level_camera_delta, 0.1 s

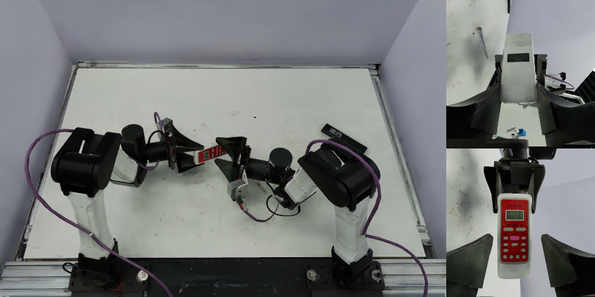R -10 827 481, -97 3 23, 4 -96 26, 74. L -68 830 480, 96 10 25, 3 -96 28, 54. Camera 939, 0 86 51, 100 0 0

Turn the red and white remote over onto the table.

R537505489495499497501 L500501497499501500459
